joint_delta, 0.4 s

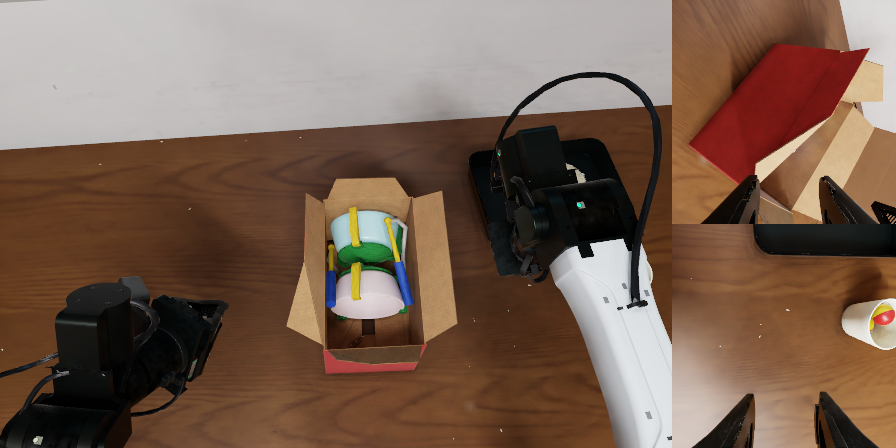R joints 6 95 100 -78 18 -1, 355 -270 251, 31 -29 -91, 1 -95 30, 28. L joints -11 61 60 -43 22 -71, 293 140 258, 61 -46 -64, 51 -39 77, 27. Camera 69 3 896, 47 -3 -88, -8 -100 -1

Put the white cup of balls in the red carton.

R392563553477442369501 L500500500500500500501
